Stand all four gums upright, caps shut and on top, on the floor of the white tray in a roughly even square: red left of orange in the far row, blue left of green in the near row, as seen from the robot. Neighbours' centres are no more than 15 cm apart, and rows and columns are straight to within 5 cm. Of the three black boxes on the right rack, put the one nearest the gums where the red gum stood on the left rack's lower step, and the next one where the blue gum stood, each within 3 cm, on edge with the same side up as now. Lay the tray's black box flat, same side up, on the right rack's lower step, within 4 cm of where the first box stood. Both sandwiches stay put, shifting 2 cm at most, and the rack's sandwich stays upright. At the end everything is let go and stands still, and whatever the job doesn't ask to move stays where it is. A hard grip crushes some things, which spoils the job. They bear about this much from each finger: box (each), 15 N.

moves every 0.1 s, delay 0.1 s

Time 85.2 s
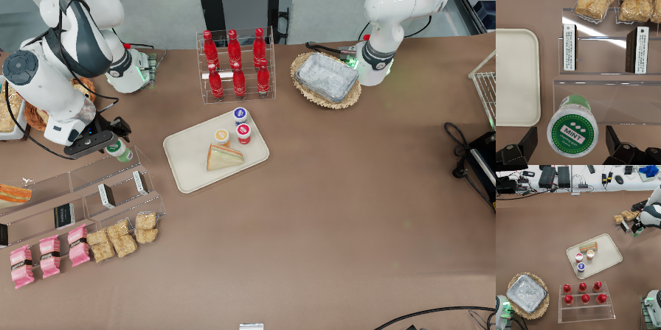C567 R392679348500600502409501458080e368561453

R501504494498500500460
R501504494498500500460
R501504495498500500460
R501503497499500500460
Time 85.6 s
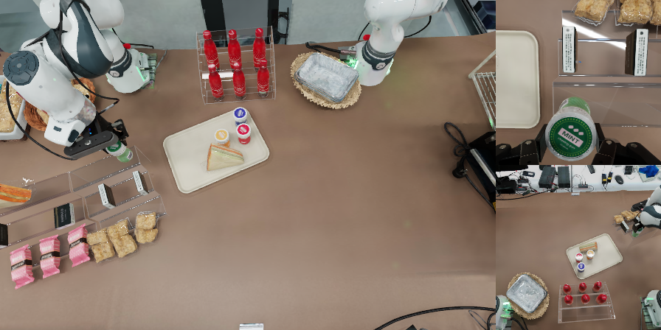C567 R393680347500600501409501458056e368561452

R501503497499500500460
R501503497499500500460
R501503497
R501503497
R501503497
R500503498
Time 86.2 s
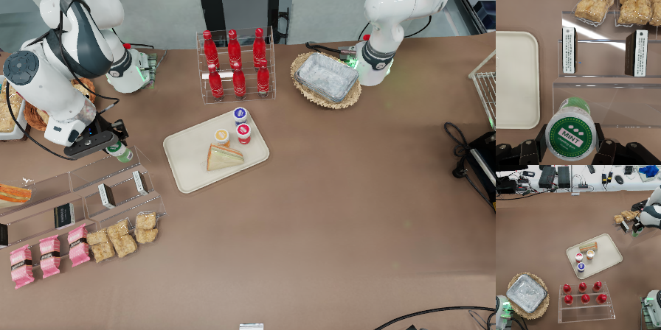C567 R393680347500600500409500458056e368561452

R501496499
R502489499
R514484507
R526479515
R548484529500496500490
R564490543500492500490
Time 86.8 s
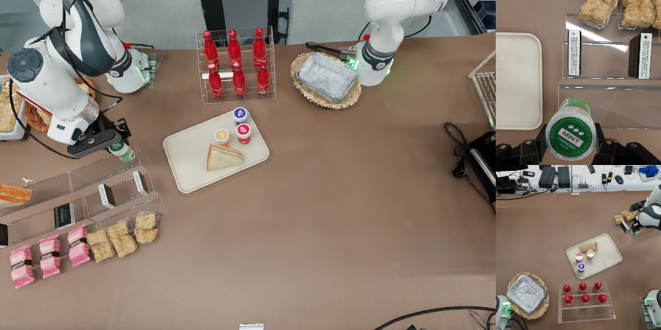C567 R397679348500600499410500457056e369561453

R573498554501488501490
R575504560501485501490
R574506560500483501490
R573508556500483500490
